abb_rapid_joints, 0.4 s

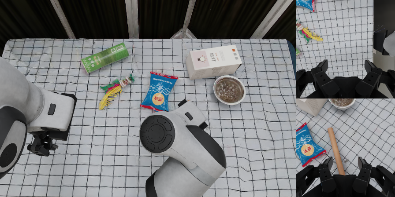R joints 5 -10 24 -152 -30 145 54, 402 -84 165, 25 -27 -93, -71 -70 1, 60. L joints 1 -40 0 -154 1 113 45, 330 255 299, -1 1 -100, -100 -2 1, 85. Camera 243 14 846, 35 3 -94, 13 -99 1
T_ROB_R: MoveAbsJ [4.9,-10.0,24.2,-152.3,-30.5,145.1,54.4], vmax, fine, tool0;
T_ROB_R: g_MoveTo 59.9;
T_ROB_L: MoveAbsJ [0.5,-39.5,0.0,-154.0,0.6,113.5,44.5], vmax, fine, tool0;
T_ROB_L: g_MoveTo 84.9;

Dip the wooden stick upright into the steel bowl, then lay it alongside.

T_ROB_R: MoveAbsJ [2.3,-0.5,27.0,-150.3,-53.1,149.8,68.0], vmax, fine, tool0;
